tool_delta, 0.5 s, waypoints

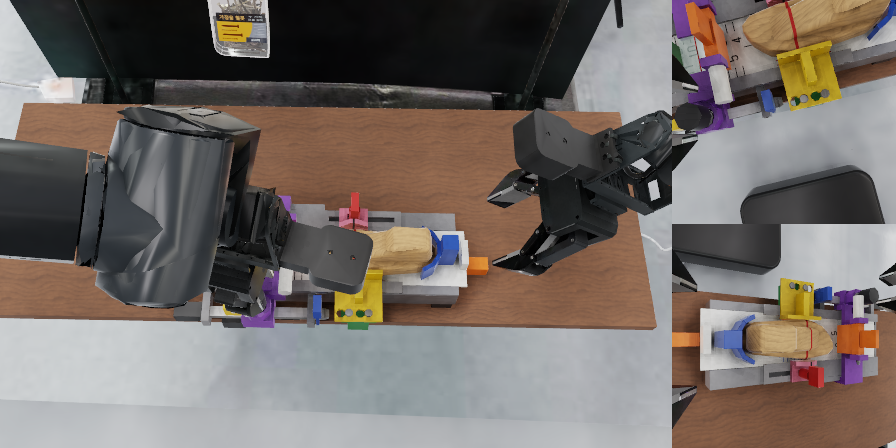R 180 722 329, -58 82 1, 2 0 100, 70. L -86 724 268, 6 100 4, -27 5 -96, 32. Camera 936, 0 91 42, 100 0 0

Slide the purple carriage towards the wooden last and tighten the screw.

R500500500500500500501 L495501505493497556501
